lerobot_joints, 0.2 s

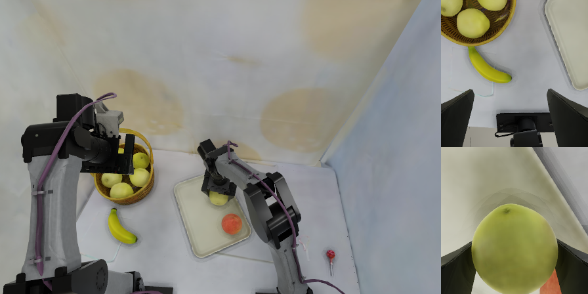R joints 33 124 96 -55 7 43, 347 1 38, 17 -3 -98, -18 -98 0, 73. L joints 11 84 109 -86 6 10, 273 273 315, 49 0 -87, -1 -100 0, 78. Camera -60 -34 850, 62 4 -78, 5 -100 -1
{"right_j1.pos": 33.2, "right_j2.pos": 124.0, "right_j3.pos": 95.9, "right_j4.pos": -54.8, "right_j5.pos": 7.2, "right_j6.pos": 43.4, "right_grip.pos": 84, "left_j1.pos": 10.7, "left_j2.pos": 83.8, "left_j3.pos": 108.8, "left_j4.pos": -86.1, "left_j5.pos": 5.5, "left_j6.pos": 9.9, "left_grip.pos": 90}

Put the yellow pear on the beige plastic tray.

{"right_j1.pos": 33.1, "right_j2.pos": 123.0, "right_j3.pos": 98.0, "right_j4.pos": -56.6, "right_j5.pos": 6.9, "right_j6.pos": 43.4, "right_grip.pos": 100, "left_j1.pos": 13.1, "left_j2.pos": 76.4, "left_j3.pos": 93.3, "left_j4.pos": -76.3, "left_j5.pos": 1.3, "left_j6.pos": 3.8, "left_grip.pos": 75}
